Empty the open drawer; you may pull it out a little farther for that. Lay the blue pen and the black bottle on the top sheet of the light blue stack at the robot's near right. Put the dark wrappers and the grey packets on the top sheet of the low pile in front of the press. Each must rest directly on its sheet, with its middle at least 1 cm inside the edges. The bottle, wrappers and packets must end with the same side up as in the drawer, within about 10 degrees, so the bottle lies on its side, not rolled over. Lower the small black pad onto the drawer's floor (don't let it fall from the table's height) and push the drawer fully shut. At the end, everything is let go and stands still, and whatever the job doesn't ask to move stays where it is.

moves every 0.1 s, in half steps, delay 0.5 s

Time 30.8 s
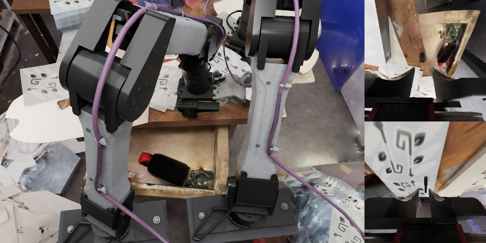C562 R553665381499600499546501589028 L507667347515599495483498401050

R499496503 L512500501
R499496503 L507500501
R499496503
hold
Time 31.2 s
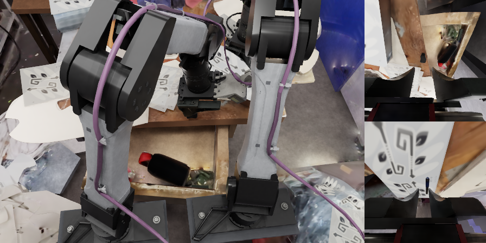C562 R553666380499600498546502589028 L508666348516599495484498401050

R499496503
hold
hold
hold
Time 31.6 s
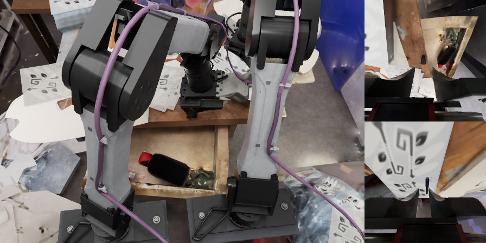C562 R553666381499600498546502589028 L509666348517598495485497401050

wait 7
L496514502
L494526501
L491544495
L485556487
L481558478492502506500
L479552474492502506500
L481534478494500505500
L482520480494500505500
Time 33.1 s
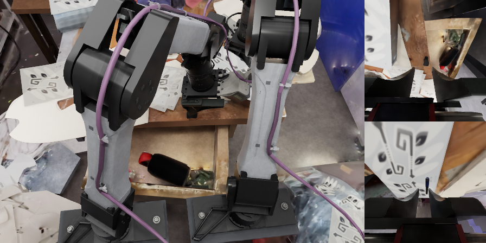C562 R553666381499600498546502589028 L511667350519598498485501401050

L482514480494500505500
L483514482495500504500
L483514482495502504460
L483514482495502504460
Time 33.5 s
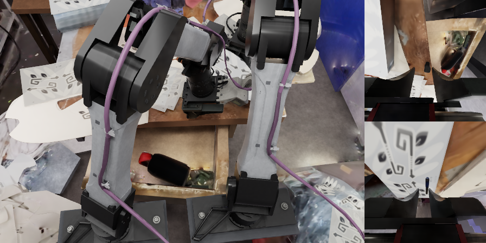C562 R553666381499600498546502589028 L511674350519598498485501401050

L484510485495500504467
L488508488497500503482
L488508488497500503482
L490506487497500503482
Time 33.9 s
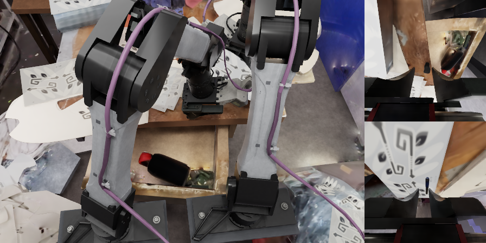C562 R553666381499600499546502589028 L511675350519598497485500401041

L490506487
L490506487
L488506488
L488506488
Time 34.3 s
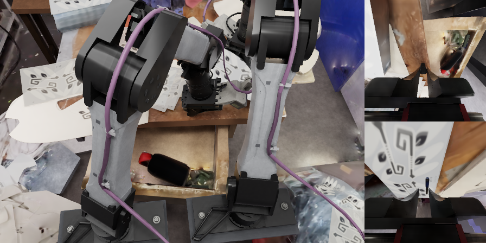C562 R553666381499600499546502589028 L510675349519598497484500401019

L492490493499500503490
L495474498500502500490
L495450503
L496426506504500498490
R502482508 L481408522511496495490
R502466514504500500500 L464396532515494493490
R501446517506500499500 L423404534513490494490
R498436510 L394418534513490494490
R484438485501500502500 L371434531513490494490
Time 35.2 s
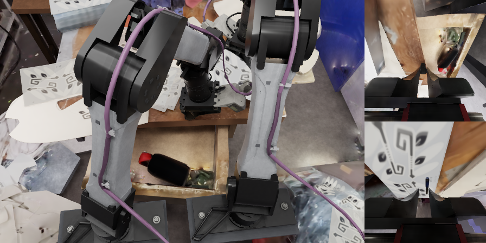C562 R553666381499600499546502589028 L508675345516598491484494402019

R474446463500498504500 L360448521511492495490
R446472432500498509509 L354460513510494498490
R421500406498498514509 L351468512510496498490
R399530388498498519513 L351470512510498498490
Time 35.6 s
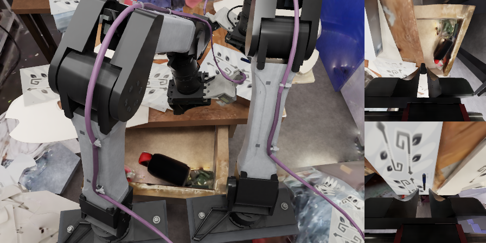C562 R553660383500600500546500589028 L498664345516598491489493401019

R391544379497500521509 L349474513510498498490
R388554369498502523513 L352474518511498499490
R387558365498504523509 L352476527513498499490
R388562363496504524512 L356488527511498499490
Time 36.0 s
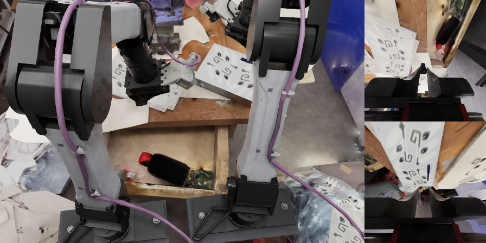C562 R550650378499600504545497589033 L474659348517598494499494400019

R389566362493504523508 L358496522507498501490
R395570364493506523512 L379502519507500501490
R399574364492506521508 L394508518508500503490
R406576365490508520511 L430512515506502504490
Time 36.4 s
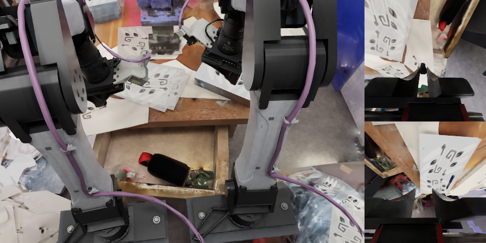C562 R533655361492599509542495591049 L448657347519598496507495400019

R415578365488508517507 L454514515506504504490
R428584374487510515509 L472504515506504504490
R441588382485512511505 L476494515506502504490
R467590405483514506505 L480490514506500504490
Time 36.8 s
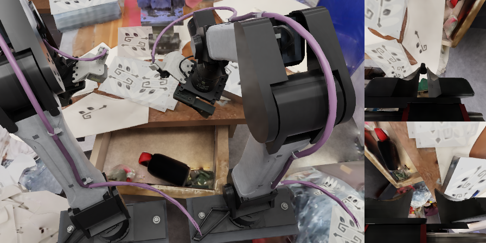C562 R515663343481597515539493592064 L427659349520598499513496401019

R494596421479514499500 L480488514504498505490
R521590440481514491500 L480488514504498505490
R529578449482510489500 L480488514506498504490
R529554458484506490500 L485490509
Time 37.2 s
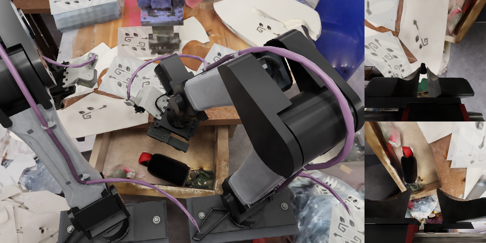C562 R498674328469593519536493593075 L422663348521598498511495401019

R529536462486504489500 L491494504
R527526463487502491500 L496494506
R526524466490502492500 L496496506
R524524467490502492500 L497498503
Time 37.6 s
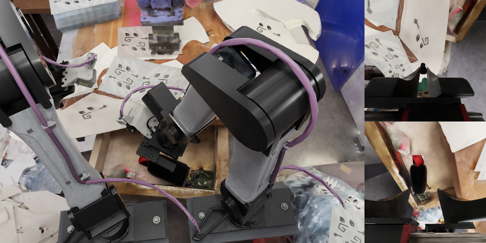C562 R492685322465592519540496592079 L421663349520598499511496401019

R526524466490502492500
R520520473490502493500
R512510483494502496500
R504504494
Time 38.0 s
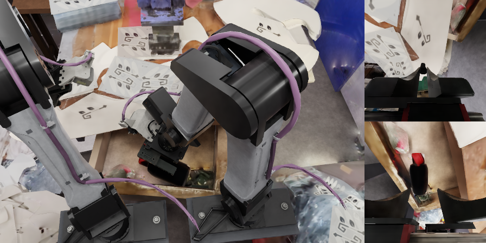C562 R493687321466592518541497591079 L419662350520598500512498401019

hold
hold
hold
hold
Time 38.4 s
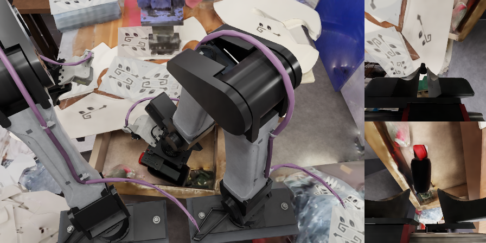C562 R495690317469594514541500591079 L419662350519598500512498401019

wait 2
R489504501500496500500
R477506502
R476518505
R475524514503498503500
R481536520
R486546517
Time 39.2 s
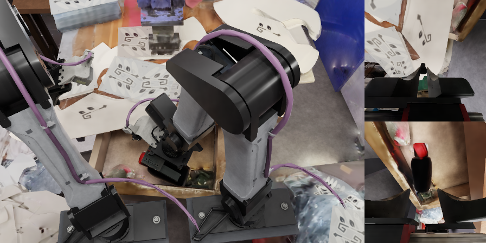C562 R496690317470594514542500591079 L419662350519598501512498401019

R491550518
R500500500500500500500
R500500500500500500500
hold
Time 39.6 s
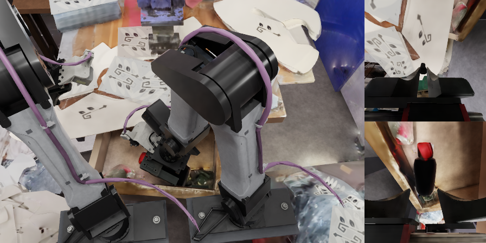C562 R494695315470595512539501592079 L419662350519598501512498401019

R500498500
R502496499
R501494502
R501492502
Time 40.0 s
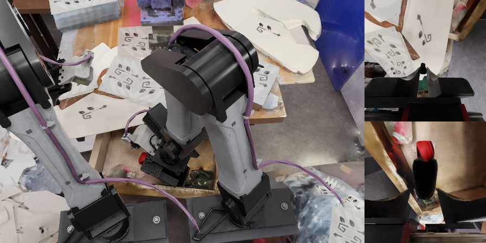C562 R494698315470595511540502592079 L419662350519598501512498401019

R501492502
R498490510503500501500
R495486518506500504500
R490484522509498505500
R490484522509498505500
R489490525509498505500
R491496528506498504500
R490500531506498504500
R491500528506500504500
R488504526506500504500
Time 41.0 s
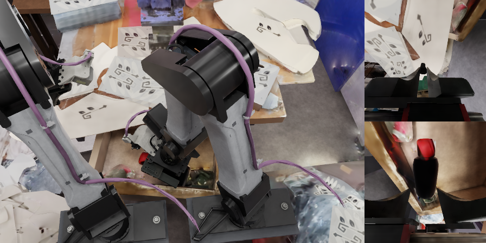C562 R495698314471595510540502592079 L419662350519598501512498401019

R488510526506498504500
R500500500500500500500
R500500500500500500500
hold
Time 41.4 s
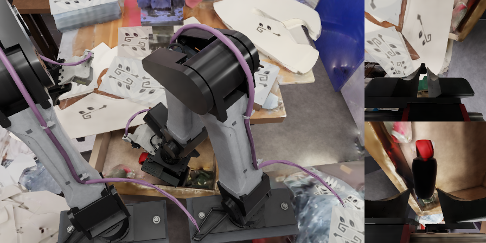C562 R495698315470595511539502592079 L419662350519598501512498401019

hold
R500494509
R497488512504500500500
R493488519504496500500
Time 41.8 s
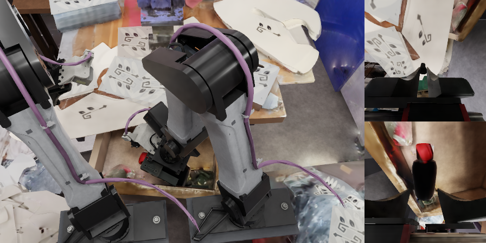C562 R494698316468594511539502592079 L419662350519598501512498401019

R489488525505490497500
R481488531507488501500
R474486539511486504500
R477488535511490504500
R481488526508492503500
R486490522506494504500
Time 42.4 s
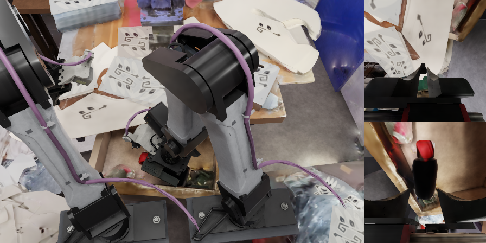C562 R495698315470595509539503592079 L419662350519598501512498401019

R486490522506496504500
R484490523506496504500
R484490523506496504500
R487490519506498504500
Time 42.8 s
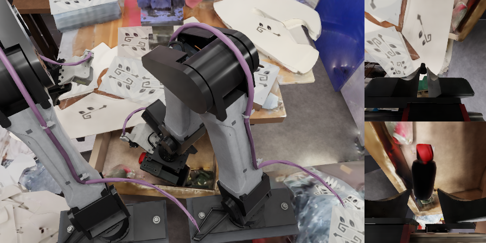C562 R494698317470595509535502594079 L419662350519598501512498401019

R492492512
R495494509
R494494507
R496496506
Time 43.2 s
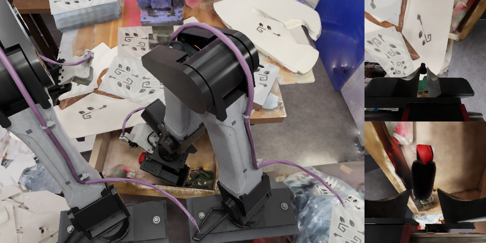C562 R493698317470595509534501594079 L419662350519598501512498401019

R497498503
hold
hold
hold
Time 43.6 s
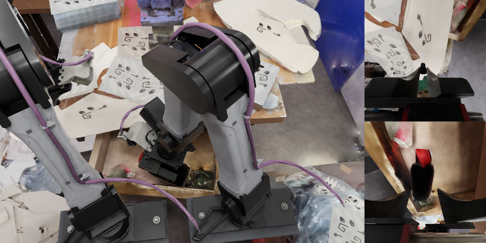C562 R492697319469595510532500595079 L419662350519598501512498401019

R500508500
R500516500
R501528497
R508542490494500496500
R514550483493500494500
R513550485493500494500
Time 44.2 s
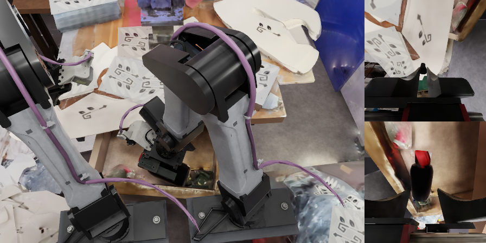C562 R492697319469594511532499595079 L419662350519598501512498401019

R513548485495500494500
R513546485495500494500
R513532485496500495500
R513522485494500496500
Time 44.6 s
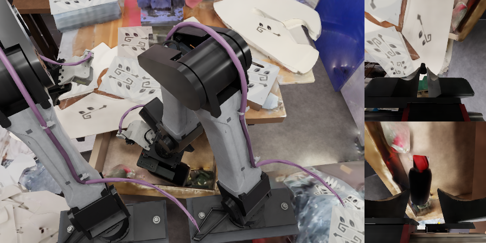C562 R490699321467593513533498595079 L419662350519598501512498401019

R511516486494500496460
R510516484494500496460
R511514486494500496460
R510514484494500496460
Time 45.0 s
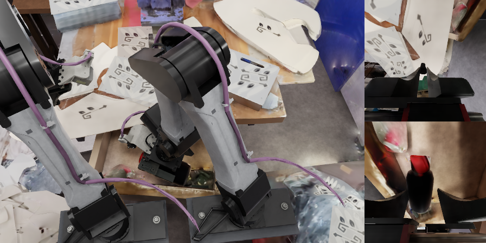C562 R491705321467593513533498594079 L419662350519598501512498401019

R510514484494500496460
R506496489497500497490
R500478496500500500490
R496448500502500504490
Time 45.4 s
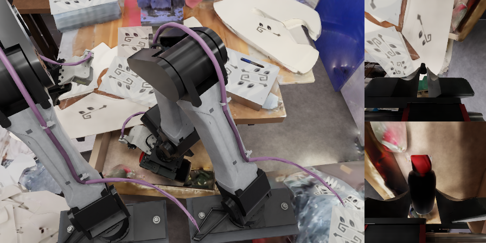C562 R491705321467593514533498594063 L419662350519598501512498401019

R486418509508500507490
R479398512510498511490
R483400506509500509490
R501424488500500500490
R512446474493500494490
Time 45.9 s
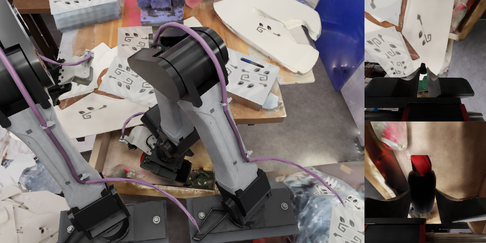C562 R492705320469594512533499594063 L419662350519598501512498401019

R509470481494500496490
R493480499
R486484509505502506490
R487486506504502505490
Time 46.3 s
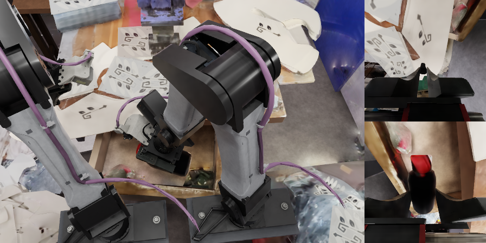C562 R490690321467593514533498594063 L419662350519598501512498401019

R487486506504500505490
R489490505
R495494503
R496496502
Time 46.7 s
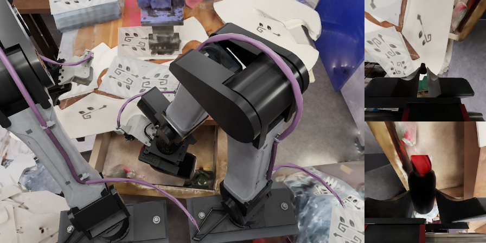C562 R493686317471595509532501595063 L419662350519598501512498401019

R497498503
R497498503
hold
hold
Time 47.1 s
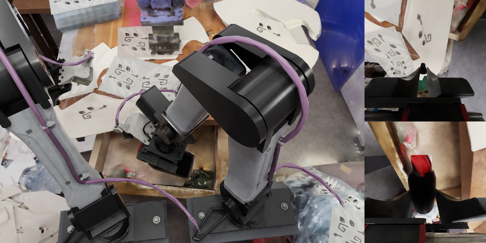C562 R492685318469595511533500595063 L419662350519598501512498401019

hold
hold
R494482507503500503490
R489462514507500506490
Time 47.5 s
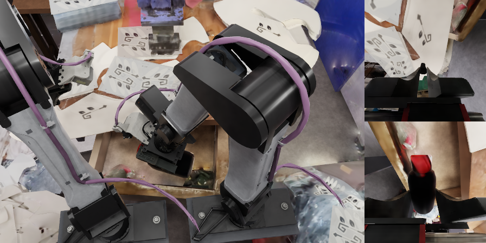C562 R492685318469594511533500595063 L419662350519598501512498401019

R487428528511502510490
R486402542512504512490
R510388550510506507490 L507492497
R532384560506508504490 L511486495500502500490
R559394565501506502490 L535486486500504500490
R572404570498500501490 L558486478501506502490
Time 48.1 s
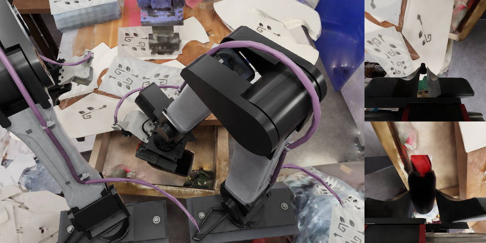C562 R492681318469594512533499594063 L419662350519598501512498401019

R582420581499496503490 L589488468503510503490
R585430593502492504490 L608490467507512506490
R588446605502490504490 L624500458506512504490
R593462609500490504490 L629510451505512502490
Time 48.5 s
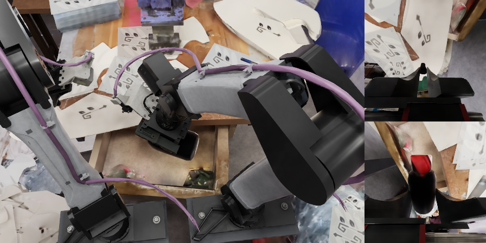C562 R496663324470594515539498592063 L420663349520598499512497401019

R595474610500490504490 L632520447505510502490
R595478610503492505490 L632524447504508500490
R592484607503492505490 L626532448502506499490
R589492602501494506490 L621538448502502499490
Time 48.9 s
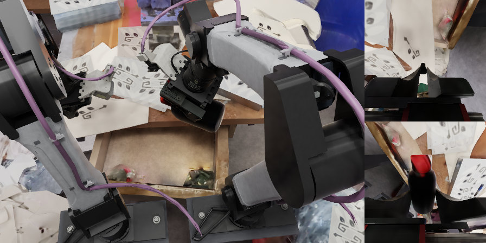C562 R511647337472595515545499589063 L434665342520598497504496400019

R575508586501494506490 L611552453502500499490
R562522572501496506490 L601562455501498497490
R538542544498496505490 L577576462498494496490
R521556526496496506490 L560590459492494497490
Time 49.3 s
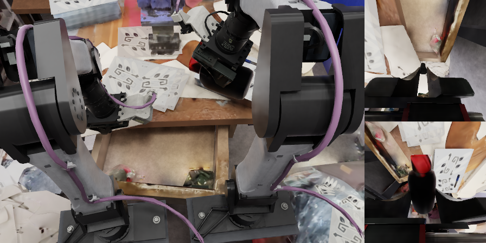C562 R528640356473595516547499588063 L456671332518598496493497400019

R507570510496496506490 L534600464489492501490
R503580503497498508490 L520602473491494500490
R500580487491498509490 L509600481494494501490
R501578478486498509490 L506598484494496501490
